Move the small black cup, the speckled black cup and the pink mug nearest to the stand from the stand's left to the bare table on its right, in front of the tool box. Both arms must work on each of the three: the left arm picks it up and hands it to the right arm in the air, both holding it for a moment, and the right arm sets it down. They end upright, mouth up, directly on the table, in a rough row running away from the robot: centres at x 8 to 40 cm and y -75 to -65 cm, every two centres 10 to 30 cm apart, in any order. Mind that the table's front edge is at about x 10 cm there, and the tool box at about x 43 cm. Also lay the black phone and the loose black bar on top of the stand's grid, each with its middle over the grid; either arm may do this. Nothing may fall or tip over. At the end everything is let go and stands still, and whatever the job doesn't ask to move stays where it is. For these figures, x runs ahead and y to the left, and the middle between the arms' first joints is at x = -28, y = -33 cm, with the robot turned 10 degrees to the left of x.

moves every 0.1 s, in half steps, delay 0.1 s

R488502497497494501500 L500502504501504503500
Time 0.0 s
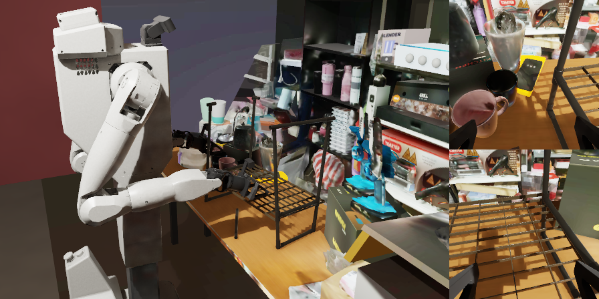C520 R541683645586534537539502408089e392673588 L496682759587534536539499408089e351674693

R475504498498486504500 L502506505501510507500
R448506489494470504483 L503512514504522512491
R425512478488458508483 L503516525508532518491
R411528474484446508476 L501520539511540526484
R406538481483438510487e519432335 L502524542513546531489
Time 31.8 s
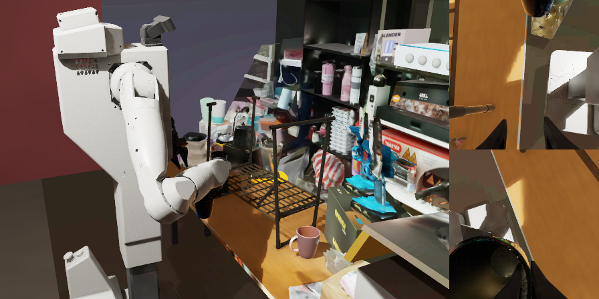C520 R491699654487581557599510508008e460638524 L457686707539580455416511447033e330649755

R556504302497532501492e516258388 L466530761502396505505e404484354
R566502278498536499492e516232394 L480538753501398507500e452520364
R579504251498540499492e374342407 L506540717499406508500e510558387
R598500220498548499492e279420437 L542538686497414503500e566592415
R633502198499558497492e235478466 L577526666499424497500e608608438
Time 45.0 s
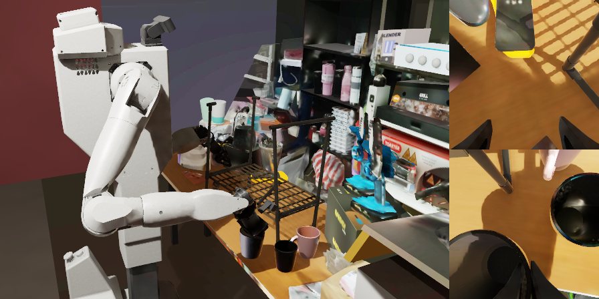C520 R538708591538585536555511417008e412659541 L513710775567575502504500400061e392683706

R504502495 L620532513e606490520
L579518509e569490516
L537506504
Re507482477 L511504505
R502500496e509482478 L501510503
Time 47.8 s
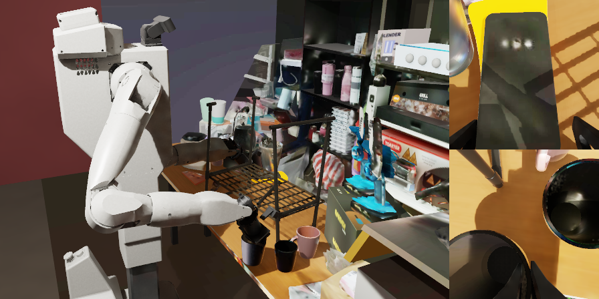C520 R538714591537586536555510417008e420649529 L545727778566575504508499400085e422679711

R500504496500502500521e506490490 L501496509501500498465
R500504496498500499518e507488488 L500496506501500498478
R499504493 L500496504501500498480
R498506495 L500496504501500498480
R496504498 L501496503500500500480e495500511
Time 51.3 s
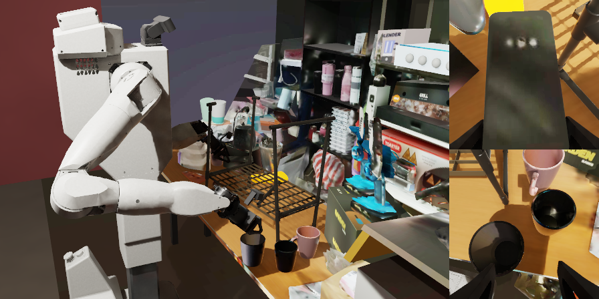C520 R530691582554571545559505420058e399635524 L505701772567574496496498400071e382683715

R498496499e476546547 L406448459502546501490
L438458446502556501490
L460466440504558502490
Re489526528 L507482421504552502490
Re487534536 L541492400502546501490e532500539
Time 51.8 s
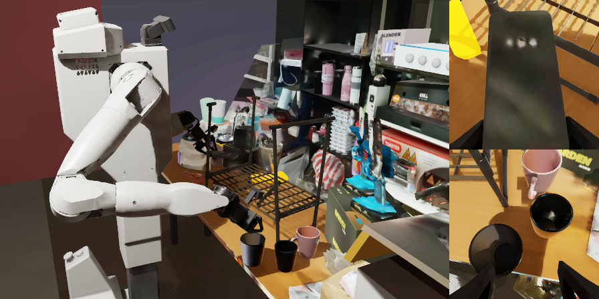C520 R530690582555571545560505420059e396641530 L489690759560574470457499410071e365678727

L571498397503538499490e563510521
L582496400502532496490
L587500404502528496490
Re491530533 L587500404501528498490
Re490534539 L578508415499524497490
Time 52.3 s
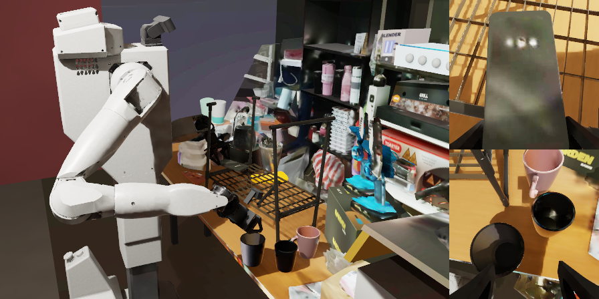C520 R530691582554571545560505420059e395645534 L505692731547575453430499429071e377679733

R504500502 L571512428499520497490
L548524453500510500490
L533532473
Re492524529 L519530484
Re493528534 L513530490
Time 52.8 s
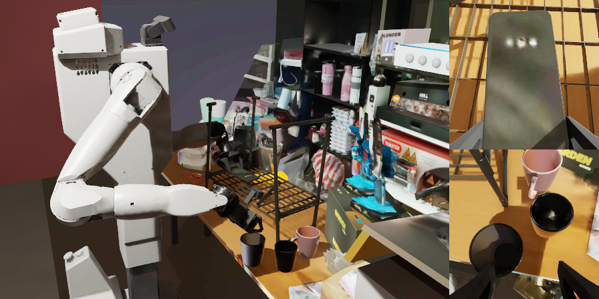C520 R530690582554571545560505420059e394648538 L517697717541575448422499438071e390681732

L509518493
L507510494
L504504495
Re497510514 L503502497
Re497510514 L504500500
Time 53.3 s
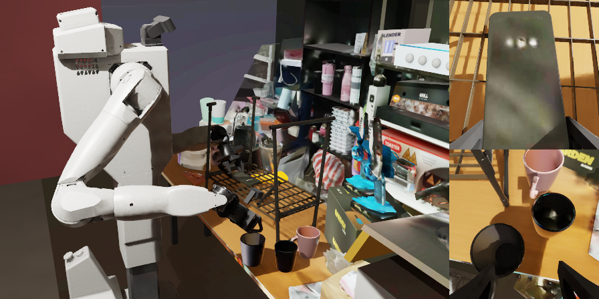C520 R530690582555570545560505420059e393651541 L518700716541575448422499438071e390681730

hold
hold
hold
hold
hold
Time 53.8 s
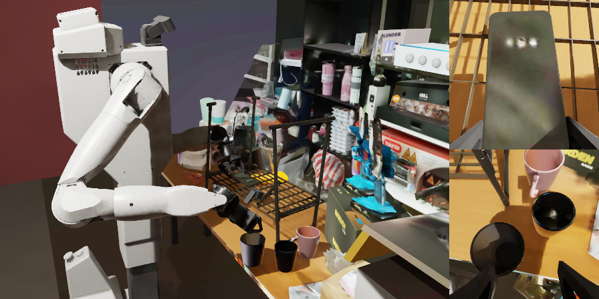C520 R530690582555571545560505420059e393652542 L518701716541575448422499438071e391681729

hold
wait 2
L500500500500500500514
hold
L500498500500500500506
hold
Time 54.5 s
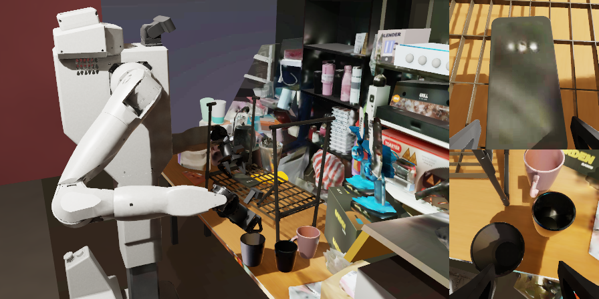C520 R530691582554571545560505420059e393652542 L519700716541575448422499438082e391681729

L494490504
L491480507
L480452522500500500508
L472434536500500500508
L463436554503500499506
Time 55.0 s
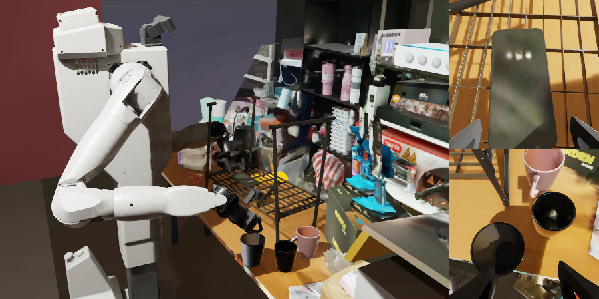C520 R530691582554571545560505420059e393652542 L517693716541573446421499438082e391681731

L460450555
L467470538
L475486524e478486538
L483498510e481488531
L485504509
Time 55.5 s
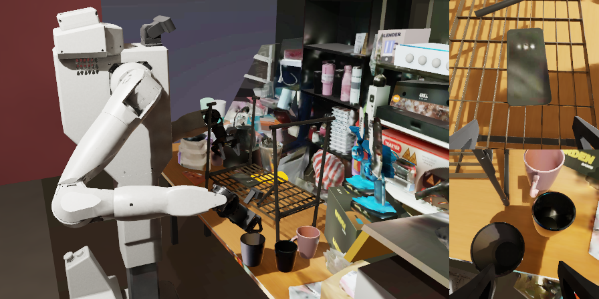C520 R530691582554571545560505420059e393652542 L511681726543573446421501439085e387678740

L492504508
L494504504
L495506502
L495506502
L495506502
L495506502
L495504502
L497502501
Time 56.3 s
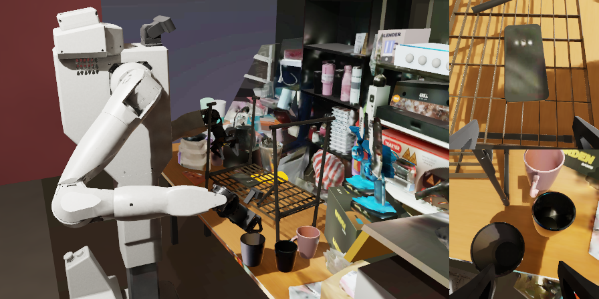C520 R530691582554571545560505420059e393652542 L510682726542574447421501439085e386677742

hold
hold
hold
hold
hold
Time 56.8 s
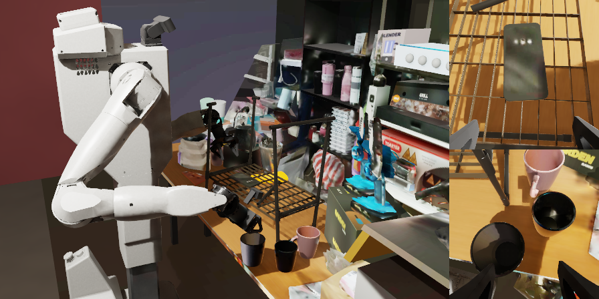C520 R530691582554571545560505420059e393652542 L510682726542574447421500439085e386677742

hold
hold
hold
hold
hold
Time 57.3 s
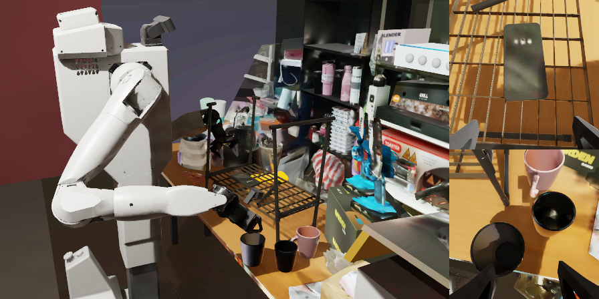C520 R530691582554571545560505420059e393652542 L510682726542574447421500439085e386677742

hold
hold
hold
